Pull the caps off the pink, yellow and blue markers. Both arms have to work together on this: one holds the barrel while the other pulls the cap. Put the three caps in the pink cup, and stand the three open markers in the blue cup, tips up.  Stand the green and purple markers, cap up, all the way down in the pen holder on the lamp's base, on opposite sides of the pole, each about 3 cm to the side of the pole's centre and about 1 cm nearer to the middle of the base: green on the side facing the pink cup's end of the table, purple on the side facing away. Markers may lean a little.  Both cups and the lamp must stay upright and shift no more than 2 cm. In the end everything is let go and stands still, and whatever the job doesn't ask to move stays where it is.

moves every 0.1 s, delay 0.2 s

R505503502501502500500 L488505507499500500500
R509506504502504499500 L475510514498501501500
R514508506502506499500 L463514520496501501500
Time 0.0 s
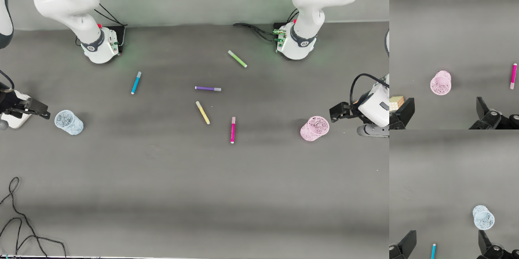C570 R372663322504600504400504506086e363598440 L611669318503600506400503507086e623598433

R515507506502506498500 L465511521496500501500
R518507506502506498500 L464509526495499501500
R519508506502507497500 L465507529495498501500
R521508507502507497500 L463508531494498502500
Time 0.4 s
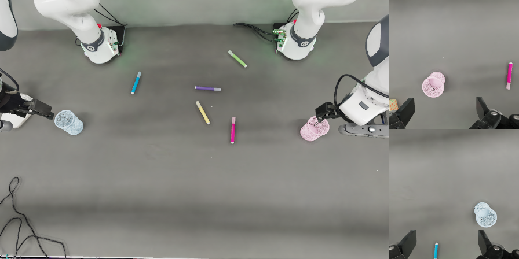C570 R374665324504600506401504510086e364598440 L602674320503600504401502510086e622597435

R518507505502506497500 L470506527495498501500
R518507505502506497500 L469508528495499501494
R519507505502507497500 L467509528495499502494
R521508506502508497500 L463511529495499502494
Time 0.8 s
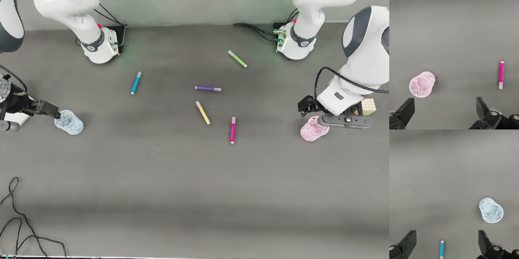C570 R378668326506599508401505516086e364598440 L591678327502600500401502511085e620596442

R518507505501507497500 L469508525495498502500
R519507504501507497494 L469508526495498501500
R519508505502507497494 L467508526495498502500
R521508506502508497494 L464509528495499502500
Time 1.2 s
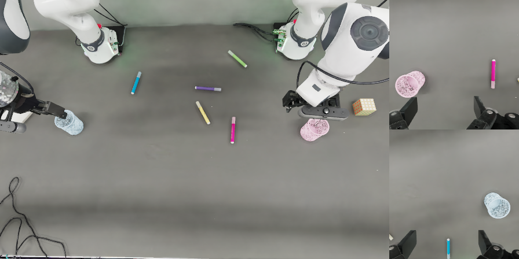C570 R382670327508599510402506521085e364598440 L581682332501600497401501511079e619595446

R518507505502506498500 L470507525495499502500
R519507505501506498500 L470507526495498502500
R520507505502507497500 L469507526495498502500
R521508505502508497500 L465509528494498502500
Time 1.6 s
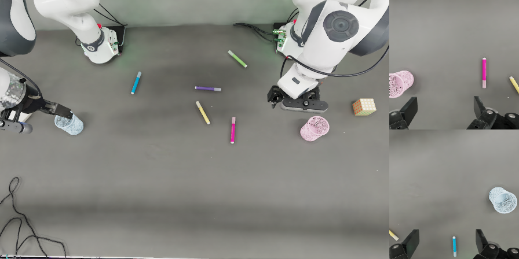C570 R385672329510599512404506527079e365598440 L571686338500600494401501512079e618595450

R518507504501507497500 L471507524495498501500
R518507504501507497500 L470507525495499501494
R519508505502507497500 L469507525495499502494
R521508506502508497500 L466508526494499502494
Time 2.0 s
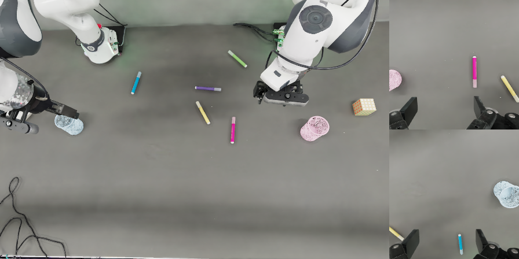C570 R389674330512598513406507532079e365598440 L561690344499600491401500513079e617595453

R518506505502507498500 L472506523495498502500
R519507505502507498495 L472507524495498501500
R519507505502507497495 L471507524495498501500
R521509505502508497500 L467508525494499501500
